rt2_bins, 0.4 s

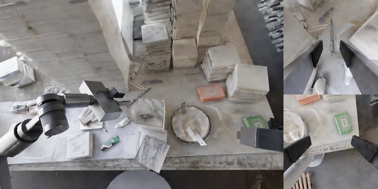R 392 -428 142, 26 1 -97, -2 -100 -1, 94. L 509 43 65, 42 -41 -81, -70 -71 0, 38. Camera 248 -172 696, 41 20 -89, 16 -98 -15

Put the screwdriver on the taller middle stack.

0 128 128 128 128 128 128 0 138 116 106 127 126 128 177
